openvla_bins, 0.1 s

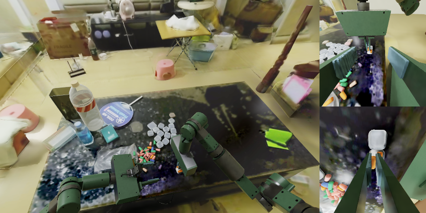R 97 283 727, 0 69 72, 34 68 -65, 8. L -29 260 603, 86 7 50, 32 69 -65, 61. Base. Camera 757, 0 -69 -72

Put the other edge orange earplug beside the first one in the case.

129 130 129 128 129 129 19 128 128 128 128 128 128 177 128 128 128
